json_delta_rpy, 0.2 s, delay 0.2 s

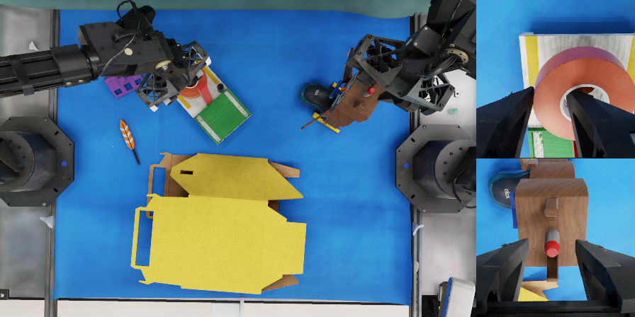R 139 -243 199, 0 1 -100, -52 -85 0, 36. L 171 123 65, 0 3 -100, 67 -74 -2, 24. Camera 3 -3 722, 2 0 -100, 2 -100 0

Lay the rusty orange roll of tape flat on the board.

{"right": {"position": {"x": 0.1, "y": -0.4, "z": -5.9}, "grip": 0.54}, "left": {"grip": 0.00}}
